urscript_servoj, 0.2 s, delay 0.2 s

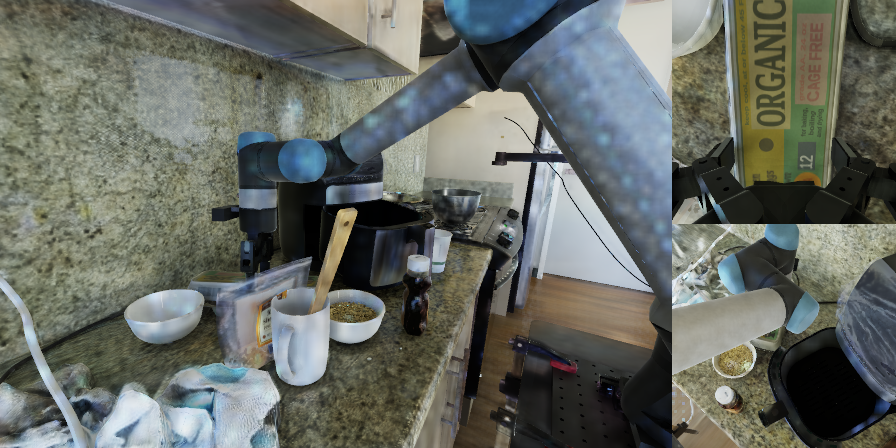R joints -186 -54 83 -115 -85 -34, 691 79 68, -6 10 -99, 46 -88 -11, 83. Camera 212 534 357, 52 -82 -25, -84 -54 1
servoj([-3.2538, -0.9410, 1.4476, -2.0118, -1.4812, -0.5996])
rq_move(7)

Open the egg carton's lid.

servoj([-3.3453, -0.8693, 1.2809, -1.7214, -1.2681, -0.7290])
rq_move(37)
